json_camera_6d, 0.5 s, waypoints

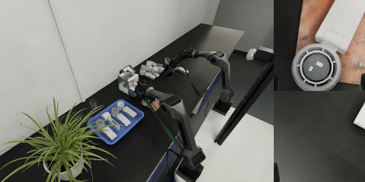R 250 -156 1313, -58 61 55, -3 -69 73, 69. L 67 58 1120, 20 36 91, 85 39 -34, 74. Camera 842, 0 -77 -64
{"right": {"position": [0.250, -0.156, 1.313], "rotation": [-0.817, -0.402, -0.414, -0.031, -0.686, 0.727], "gripper": 0.069}, "left": {"position": [0.067, 0.058, 1.120], "rotation": [0.481, -0.847, 0.226, 0.853, 0.392, -0.344], "gripper": 0.074}}

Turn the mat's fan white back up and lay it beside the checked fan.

{"right": {"position": [0.183, -0.025, 1.174], "rotation": [-0.653, -0.204, -0.730, -0.463, -0.655, 0.597], "gripper": 0.070}, "left": {"position": [0.249, 0.035, 1.020], "rotation": [-0.025, -0.911, 0.411, 0.998, -0.001, 0.058], "gripper": 0.039}}
